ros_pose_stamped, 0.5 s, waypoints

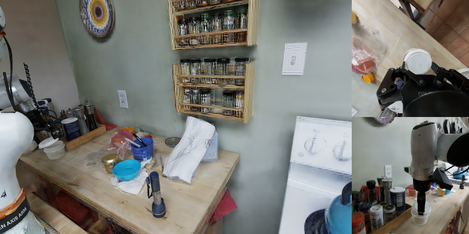R 309 428 90, 14 -20 -97, -57 78 -24, 86. Camera -68 -632 508, 77 54 -35, 55 -83 -8
pose: {position: {x: 0.3086, y: 0.4278, z: 0.0900}, orientation: {x: -0.308, y: 0.943, z: -0.118, w: 0.034}}
gripper: {position: 0.0857}

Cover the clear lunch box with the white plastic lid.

pose: {position: {x: 0.3198, y: 0.4170, z: 0.0830}, orientation: {x: -0.322, y: 0.940, z: -0.107, w: 0.036}}
gripper: {position: 0.0459}
